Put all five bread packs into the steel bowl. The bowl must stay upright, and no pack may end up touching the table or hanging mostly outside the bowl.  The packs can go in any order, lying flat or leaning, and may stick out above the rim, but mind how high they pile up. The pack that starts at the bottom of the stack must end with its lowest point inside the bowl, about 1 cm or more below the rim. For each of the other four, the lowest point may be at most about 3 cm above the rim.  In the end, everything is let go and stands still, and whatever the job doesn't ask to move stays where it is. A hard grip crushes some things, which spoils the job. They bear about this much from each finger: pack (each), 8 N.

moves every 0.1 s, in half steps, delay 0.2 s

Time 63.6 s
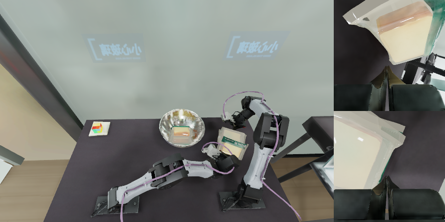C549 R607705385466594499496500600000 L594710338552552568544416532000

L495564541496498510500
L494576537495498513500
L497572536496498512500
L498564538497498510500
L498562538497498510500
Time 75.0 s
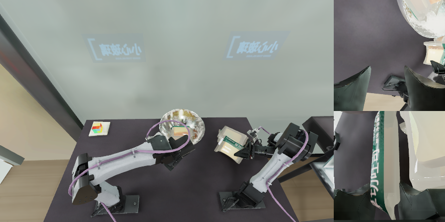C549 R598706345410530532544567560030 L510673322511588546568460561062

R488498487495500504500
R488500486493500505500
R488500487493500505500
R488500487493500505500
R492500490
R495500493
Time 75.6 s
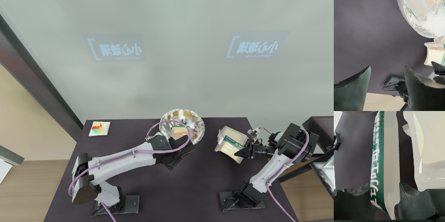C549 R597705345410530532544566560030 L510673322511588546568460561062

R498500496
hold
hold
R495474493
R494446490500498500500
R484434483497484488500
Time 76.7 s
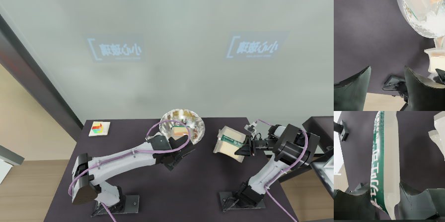C549 R591692340410541515540564566030 L510673322511588546568460561062

R500462530507444406500
R497444546521448405500
R485416558538452413500
R475398566548452422500
R464384560555458434500
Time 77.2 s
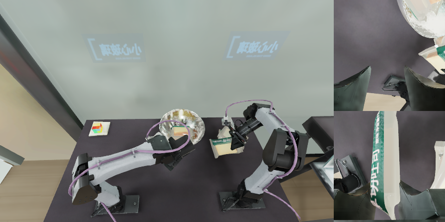C549 R583684344446583484532538587030 L510673322511588546568460561062

R457376552560460445500
R444376549562466451500
R435378553566472456500
R426406563563484459500
R423430575560496462500
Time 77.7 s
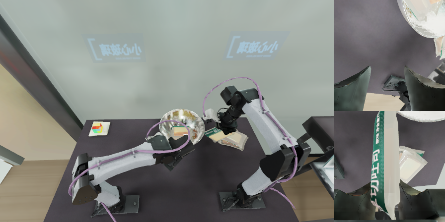C549 R569660354481598507503493600030 L510673322511588546568460561062

R419474587553510465500
R417508597545518467500
R415532589540524471500
R413538583541526474500
R408536570544526482500
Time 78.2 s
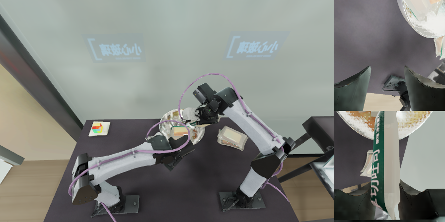C549 R548652365497593537490463592030 L510673322511588546568460561062

R404536561546526485500
R418530547543522489500
R431522537539520490500
R462506529529516492500
R483494527522514495500
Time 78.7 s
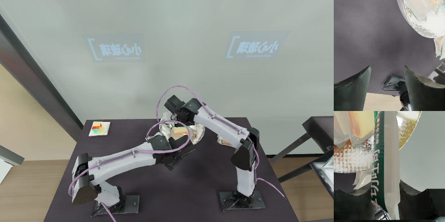C549 R528663374510583556493445583030 L510673322511588546568460561062

R493488525517510499500
R492486523515508500500
R491492521513506499500
R491492519513504499500
R493496514508504499500
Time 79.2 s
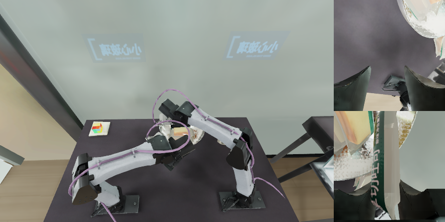C549 R526664375514578560495440580030 L510673322511588546568460561062

R495500509
R495502504
hold
hold
hold
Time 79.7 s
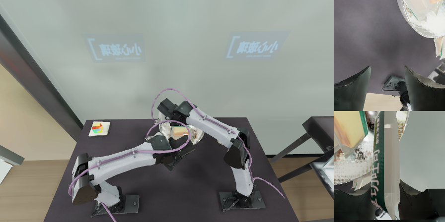C549 R525664377516576564497436577030 L510673322511588546568460561062

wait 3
R499528503
R499558507
R502592510
R512608508495498493500
R513594512495498493500
R514582514494498492500
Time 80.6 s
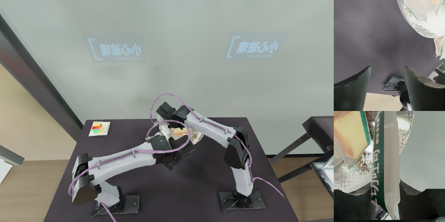C549 R522672379513574566499434575030 L510673322511588546568460561062

R513554510494498492523
R519538505493500492523
R522526502493500492514
R522522502493500494500
R522522502493500494500
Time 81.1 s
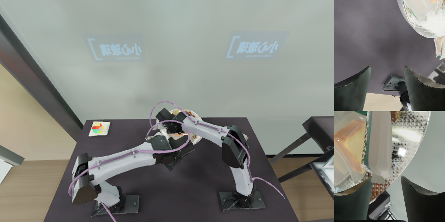C549 R520682381513574566498434575052 L510673322511588546568460561062

R522522502493500494500
R518518501494500496500
R509510501
R502506499
hold
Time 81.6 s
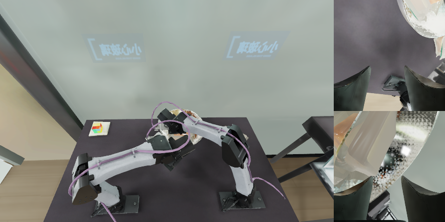C549 R523684381516575564496435576052 L510673322511588546568460561062

hold
hold
hold
hold
R507476484
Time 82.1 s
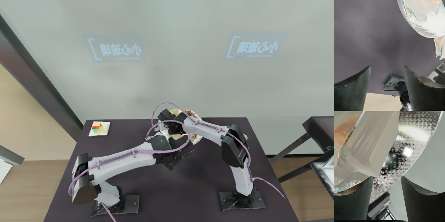C549 R523685381515576564496436577052 L510673322511588546568460561062

R514456466
R532436461497502503500
R542416465497504510500
R568414498489506520495
R596428530480510525495
R623442547471510529495 L517514515506502508500
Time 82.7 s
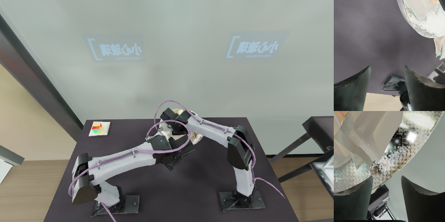C549 R529679376517579559494441580051 L510673322511588546568460561062

R623444547469504534495 L536526529513504516500
R615460528465498540495 L568546550528508525500
R610474515462496544495 L589550565538510530500
R604504501455496549495 L602548570545512525500
R595526495454496551495 L606544573547510520500
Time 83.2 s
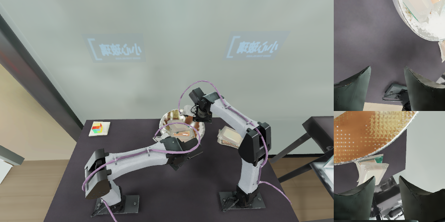C549 R561674384513593535515463592043 L518681325503586551573463557062

R585554497455494559495 L613528570547508509500
R581576502457492565495 L621518567548508500500
R580578517476488573495 L626504561543506489500
R582570531495488578495 L627496556541502483500
R583556544520486574495 L630486553537500474500
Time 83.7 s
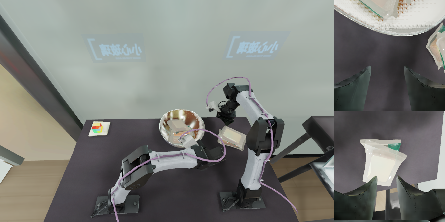C549 R587682382488599505528499596035 L541693336503572569578455543062

R582548553535484570495 L631484550536498468500
R562532550541484557495 L627492547532496457500
R544520549542486543495 L624504544528492447500
R512502540533488528495 L602522538520490442500
R492488533524490516495 L585534534514490438500
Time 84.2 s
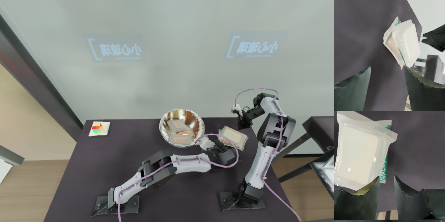C549 R613699385446584506527510596026 L575693347523547585557423528062

R484484528517492510495 L556532527506490446500
R486486523512496508495 L537526522502492452500
R489488520509498505495 L519506516500494470500
R491490519509498505495 L507494512499496483500
R493492514506498504495 L503490512499496492500
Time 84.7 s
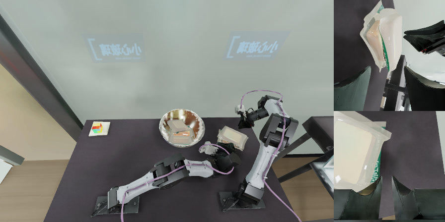C549 R614700388439578512522503597017 L590701352533529590522405522062

R493498509503498503495 L502490510500498494500
R495500504501500502495 L502492510
R498502501498500501495 L502492510
R499502498497500499495 L503492507
L504492505
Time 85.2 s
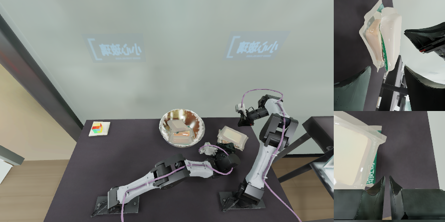C549 R614698390437577514522499598006 L590701352534528590517404523062

L503496503
hold
L501504502
L501504502
hold
